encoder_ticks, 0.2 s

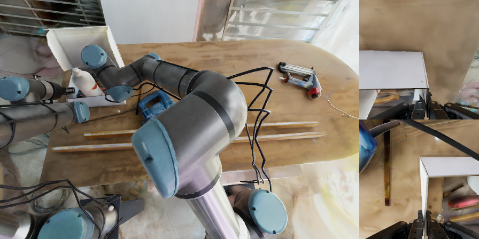R joints 124 -49 80 -140 -102 32, 611 217 80, 38 1 -93, -1 100 0, 7. L joints 95 -70 127 -179 -92 3, 572 467 70, 53 2 -85, -3 100 0, 5. Camera 78 -9 766, 40 -7 -91, -9 -100 4
3460,1489,2963,457,887,2410,7,3132,1253,3489,15,1003,2080,5

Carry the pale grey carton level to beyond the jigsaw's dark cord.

3460,1490,2962,457,887,2409,44,3132,1253,3489,16,1003,2080,44
